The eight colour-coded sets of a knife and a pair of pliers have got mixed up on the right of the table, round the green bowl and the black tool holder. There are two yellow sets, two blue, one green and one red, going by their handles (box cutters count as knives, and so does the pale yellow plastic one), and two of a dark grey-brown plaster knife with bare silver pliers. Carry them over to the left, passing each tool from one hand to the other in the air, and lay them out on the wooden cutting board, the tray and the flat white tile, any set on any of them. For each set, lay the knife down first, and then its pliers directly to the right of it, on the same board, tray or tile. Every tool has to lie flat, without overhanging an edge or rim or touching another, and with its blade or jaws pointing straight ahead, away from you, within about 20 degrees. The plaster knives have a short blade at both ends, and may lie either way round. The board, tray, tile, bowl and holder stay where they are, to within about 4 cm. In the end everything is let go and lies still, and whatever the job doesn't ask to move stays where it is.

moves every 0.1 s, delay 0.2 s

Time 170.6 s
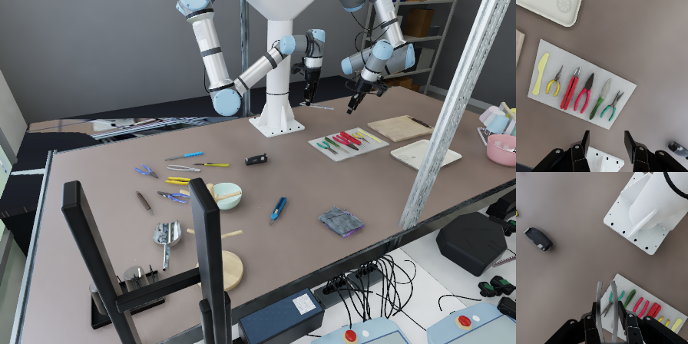C535 R564639597500600500549500587038 L611644585478596518440501420058

L413454511502490505500
L427460511502491504500
L446469509501494503500
L465480507501496502500
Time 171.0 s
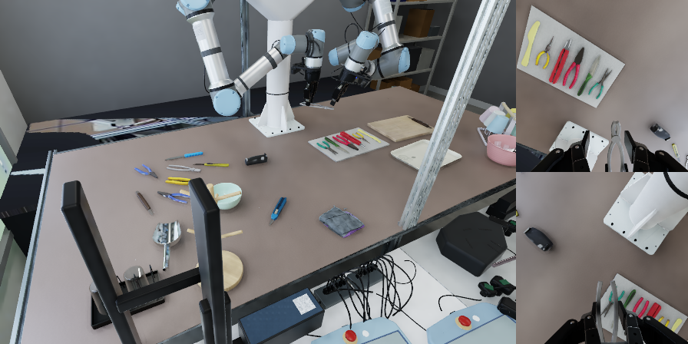C535 R564639597500600500549500587038 L589633587473595517447500415058

L480488504
L490493503
L495496502
L497497501
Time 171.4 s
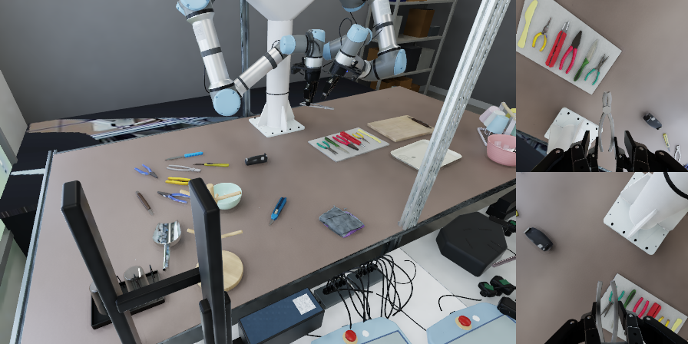C535 R564639597500600500549500587038 L579628589471594517451500413058

L498498501
L498499501
L499499501
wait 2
R505483497
R510466494
R513458493
R514455493
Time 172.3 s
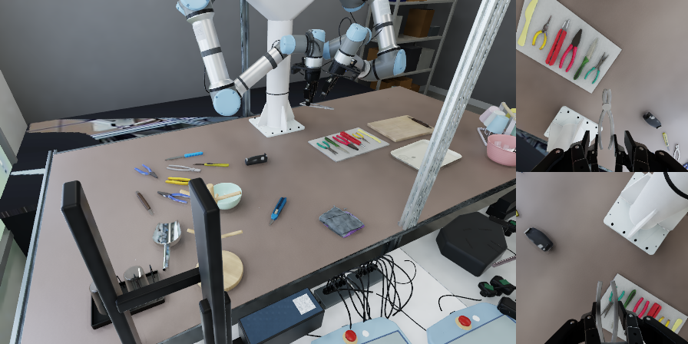C535 R564639597500600500549500587038 L578627589471594517451500413058

R512464494
R509473495
R506483497
R503490498
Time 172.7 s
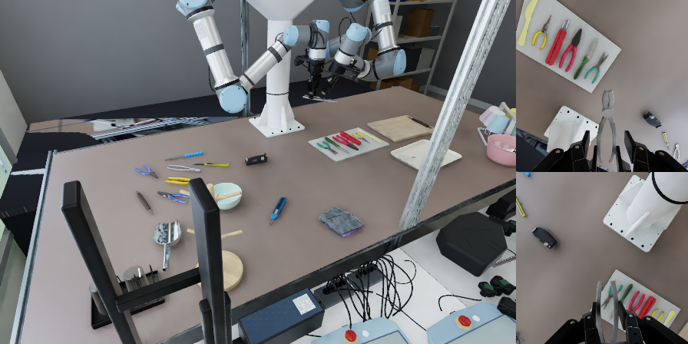C535 R567629595500600500549500587038 L578627589470594517451500413058

R502494499
R501497500
R501498500
hold
